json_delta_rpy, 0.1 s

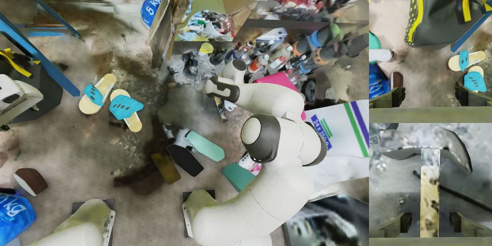R 628 -387 17, 1 0 -100, 29 -96 0, 58. L 380 400 282, -1 0 -100, 69 -73 -1, 78. Camera 235 -3 851, 22 -21 -95, -4 -98 21

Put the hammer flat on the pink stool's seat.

{"right": {"grip": 0.77}}
